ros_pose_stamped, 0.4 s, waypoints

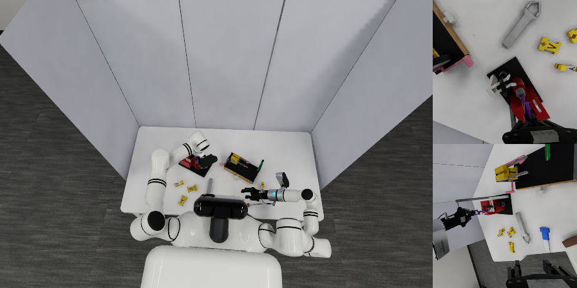R 251 -131 207, 16 81 -57, -34 -50 -80, 46. L 470 160 179, 25 17 -95, -57 82 0, 5. Camera -151 -2 1458, 48 3 -88, 7 -100 0
right_pose: {position: {x: 0.2509, y: -0.1305, z: 0.2071}, orientation: {x: -0.866, y: 0.189, z: 0.010, w: 0.463}}
right_gripper: {position: 0.0458}
left_pose: {position: {x: 0.4704, y: 0.1599, z: 0.1794}, orientation: {x: -0.297, y: 0.942, z: 0.045, w: 0.148}}
left_gripper: {position: 0.0048}

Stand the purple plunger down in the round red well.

right_pose: {position: {x: 0.2510, y: -0.1303, z: 0.2072}, orientation: {x: -0.866, y: 0.189, z: 0.010, w: 0.463}}
right_gripper: {position: 0.0456}
left_pose: {position: {x: 0.4729, y: 0.1620, z: 0.1703}, orientation: {x: -0.304, y: 0.940, z: 0.047, w: 0.145}}
left_gripper: {position: 0.0000}
